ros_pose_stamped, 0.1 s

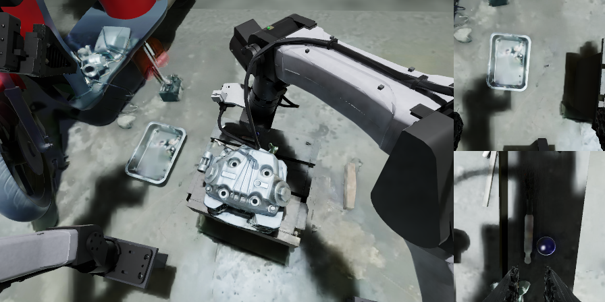R 351 36 377, 2 20 -98, 99 -11 0, 19. L 271 359 620, 47 0 -88, 0 -100 0, 94. Camera 56 -19 849, 41 20 -89, 21 -97 -12
right_pose: {position: {x: 0.3514, y: 0.0359, z: 0.3772}, orientation: {x: -0.743, y: -0.662, z: -0.072, w: 0.067}}
right_gripper: {position: 0.0191}
left_pose: {position: {x: 0.2709, y: 0.3593, z: 0.6196}, orientation: {x: -0.971, y: -0.002, z: -0.240, w: 0.002}}
left_gripper: {position: 0.0940}

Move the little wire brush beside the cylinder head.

right_pose: {position: {x: 0.3498, y: 0.0413, z: 0.3633}, orientation: {x: -0.752, y: -0.655, z: -0.049, w: 0.048}}
right_gripper: {position: 0.0189}
left_pose: {position: {x: 0.2709, y: 0.3592, z: 0.6197}, orientation: {x: -0.971, y: -0.002, z: -0.240, w: 0.001}}
